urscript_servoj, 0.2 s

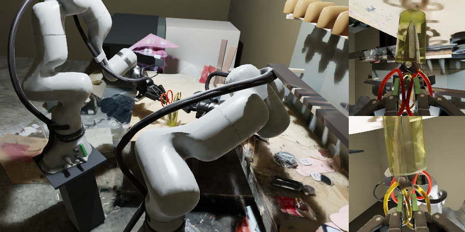R joints -22 63 49 -102 54 120 48, 495 137 145, -33 94 -1, -94 -33 9, 11. L joints 51 17 -38 -142 -70 121 -36, 463 203 139, 17 -88 -44, 96 24 -12, 20. Camera -321 -675 840, 58 60 -56, 72 -70 0
servoj([-0.3913, 1.1013, 0.8616, -1.7756, 0.9421, 2.0889, 0.8438]) # right
rq_move(224) # right
servoj([0.8912, 0.2955, -0.6593, -2.4726, -1.2174, 2.1111, -0.6197]) # left
rq_move(196) # left

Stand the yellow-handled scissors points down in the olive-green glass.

servoj([-0.3771, 1.1101, 0.8460, -1.7581, 0.9332, 2.0643, 0.8254]) # right
rq_move(254) # right
servoj([0.8891, 0.2987, -0.6553, -2.4713, -1.2094, 2.1109, -0.6220]) # left
rq_move(255) # left
